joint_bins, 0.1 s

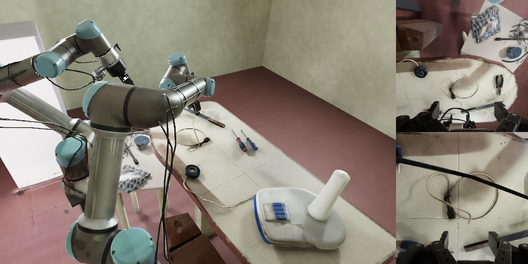R joints 122 -58 74 -121 -99 38, 598 219 198, 30 1 -95, 10 99 4, 66. L joints 49 -138 118 -91 -74 -30, 315 267 385, 44 -2 -90, 13 99 4, 87. Camera -110 -687 914, 51 62 -60, 78 -63 0

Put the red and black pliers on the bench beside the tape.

134 137 121 126 126 131 193 126 127 128 129 129 126 254
